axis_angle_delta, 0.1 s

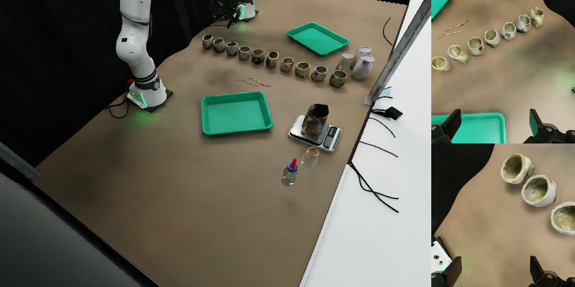R 133 -40 218, -38 -33 -87, 60 63 -50, 90. L 383 385 362, -25 -43 -87, -87 50 0, 90. Camera 853 -1139 865, -37 48 -79, 84 54 -6

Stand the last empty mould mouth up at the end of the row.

right position: 1.7 -1.9 1.4; rotation: 0.71 -0.48 -0.52 19.2; gripper: 9.0
left position: 0.0 0.0 0.0; rotation: 0.74 -0.42 0.52 0.1; gripper: 9.0
